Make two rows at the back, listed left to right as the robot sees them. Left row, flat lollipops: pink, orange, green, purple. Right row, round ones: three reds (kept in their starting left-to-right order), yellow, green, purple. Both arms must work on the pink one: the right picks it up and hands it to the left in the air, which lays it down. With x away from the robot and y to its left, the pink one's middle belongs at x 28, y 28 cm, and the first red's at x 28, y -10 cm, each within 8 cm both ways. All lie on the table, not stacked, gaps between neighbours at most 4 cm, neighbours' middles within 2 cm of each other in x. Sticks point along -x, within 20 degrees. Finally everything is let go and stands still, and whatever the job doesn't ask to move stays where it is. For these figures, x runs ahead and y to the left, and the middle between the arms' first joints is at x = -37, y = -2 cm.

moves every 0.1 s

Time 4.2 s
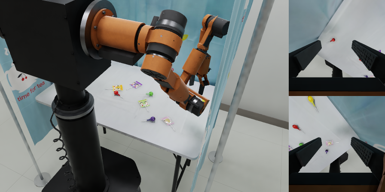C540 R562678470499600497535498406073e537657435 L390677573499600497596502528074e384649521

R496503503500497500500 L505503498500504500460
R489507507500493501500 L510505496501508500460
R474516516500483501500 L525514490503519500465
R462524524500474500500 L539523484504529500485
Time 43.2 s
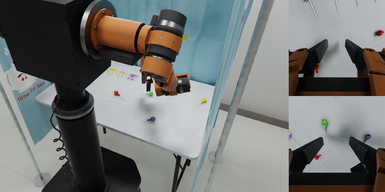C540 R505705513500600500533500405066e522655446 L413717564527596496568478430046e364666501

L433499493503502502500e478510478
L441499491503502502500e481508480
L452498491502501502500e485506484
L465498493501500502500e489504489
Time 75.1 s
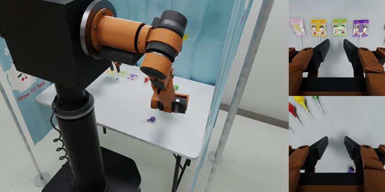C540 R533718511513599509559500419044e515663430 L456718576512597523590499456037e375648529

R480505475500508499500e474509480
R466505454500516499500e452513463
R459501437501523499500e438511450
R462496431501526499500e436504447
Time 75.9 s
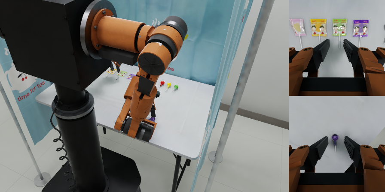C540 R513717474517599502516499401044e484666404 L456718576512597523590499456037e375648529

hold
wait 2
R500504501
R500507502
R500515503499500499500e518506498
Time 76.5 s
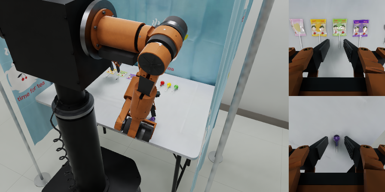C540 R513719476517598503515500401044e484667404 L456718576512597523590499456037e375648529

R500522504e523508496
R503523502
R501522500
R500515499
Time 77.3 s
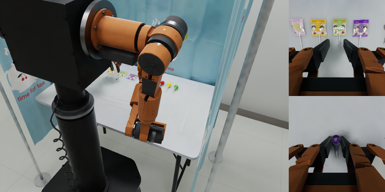C540 R513729476518598502515499401023e493670401 L456718576512597523590499456037e375648529

R500500500500500500489
R500500500500500500489
R500501500500500500489
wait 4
R500492500
R500485500
R501474501
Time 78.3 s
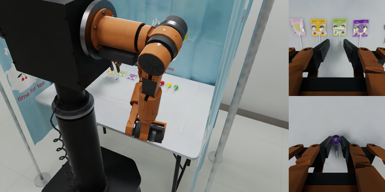C540 R514725476518598502515499401023e494670403 L456718576512597523590499456037e375648529

R501464502500499500490e513500517
R512477517500493500490e526501523
R524492530500488500490
R533497540500484500490
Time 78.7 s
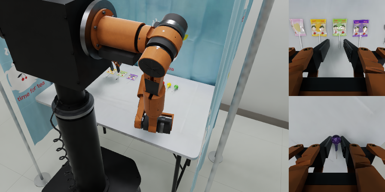C540 R520717485517598504529499404023e503669413 L456718576512597523590499456037e375648529

R538499548501480500490
R541499550501481500490
R540500549500481500490
R540499550500480499490
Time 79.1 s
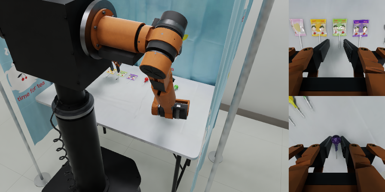C540 R537717507515598509557499418023e520664428 L456718576512597523590499456037e375648529

R541498551501480499490
R541498551501480500490
R540499550500480500490
R540499549500481500490
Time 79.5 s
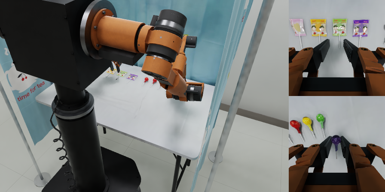C540 R552717526512598513578499438023e533656441 L456718576512597523590499456037e375648529

R539499548501482500490
R527508535501488500490
R517516522500493500490
R508521510500496500490
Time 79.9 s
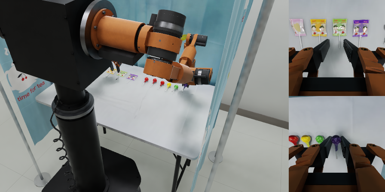C540 R565722541509598515589499455023e542644452 L456718576512597523590499456037e375648529

R501524502
R499517500
R500509500
R500504500500500500515
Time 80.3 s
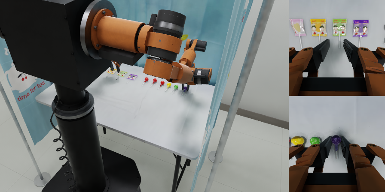C540 R566728542509598516589499455024e541644453 L456718576512597523590499456037e375648529

R499500500500500500515
R500500500500500500512
hold
hold
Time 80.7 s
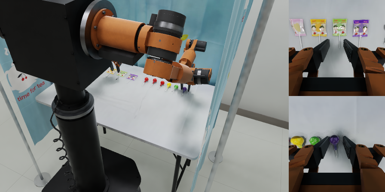C540 R565728542509598516589499455036e541644453 L456718576512597523590499456037e375648529

hold
hold
hold
R500492500
R500484500
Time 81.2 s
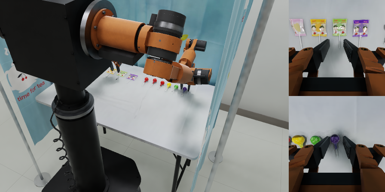C540 R565727541509598515590499456036e541644452 L456718576512597523590499456037e375648529

R500473499
R499464498
R497460493
R494459488
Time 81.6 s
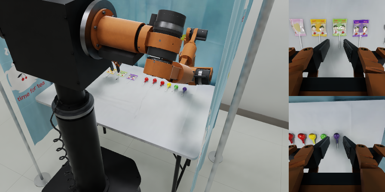C540 R563710540509598516590499456036e542644452 L456718576512597523590499456037e375648529

R496471490
R498482493
R499491497
hold
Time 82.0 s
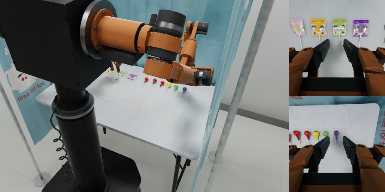C540 R562703537509598516590499456036e543645451 L456718576512597523590499456037e375648529

hold
hold
hold
hold
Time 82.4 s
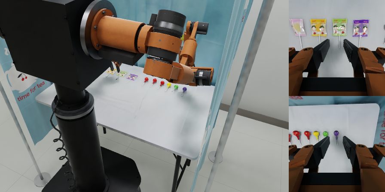C540 R562703537509598516590499456036e543645451 L456718576512597523590499456037e375648529

hold
hold
hold
hold
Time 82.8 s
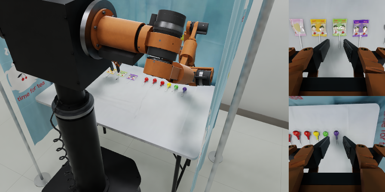C540 R562703537509598516590499456036e543645451 L456718576512597523590499456037e375648529

hold
hold
hold
hold
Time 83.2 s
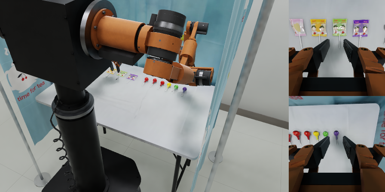C540 R562703537509598516590499456036e543645451 L456718576512597523590499456037e375648529

done
